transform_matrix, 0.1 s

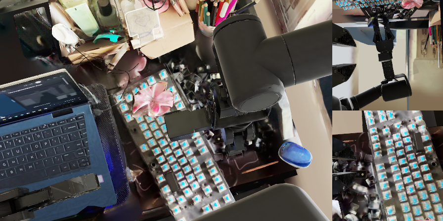R 240 -120 43, -18 1 -98, 98 -10 -18, 24. L 227 150 215, 0 -100 0, 0 0 100, 33. Camera 160 40 1065, 17 -5 -98, -31 -95 0
right matrix: 0.097 0.979 -0.179 0.240 0.995 -0.097 0.007 -0.120 -0.010 -0.178 -0.984 0.043; gripper: 0.024
left matrix: 1.000 -0.001 -0.001 0.227 -0.001 -0.001 -1.000 0.150 0.001 1.000 -0.001 0.215; gripper: 0.033

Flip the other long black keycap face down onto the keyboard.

right matrix: 0.100 0.995 -0.005 0.246 0.995 -0.100 -0.005 -0.121 -0.005 -0.005 -1.000 0.045; gripper: 0.025
left matrix: 1.000 -0.001 -0.002 0.226 -0.002 0.001 -1.000 0.150 0.001 1.000 0.001 0.215; gripper: 0.034
